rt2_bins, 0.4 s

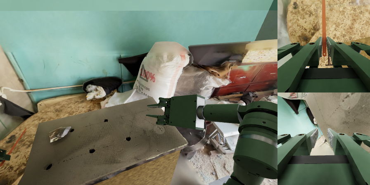R 511 -52 587, 64 55 -54, -70 14 -70, 28. L 456 633 334, 40 11 -91, 28 -96 1, 11. Base. Camera 106 -2 942, 83 0 -55, 0 -100 0

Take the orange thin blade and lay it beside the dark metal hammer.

0 128 128 128 128 128 128 166 104 121 55 132 117 134 255 128 128 128
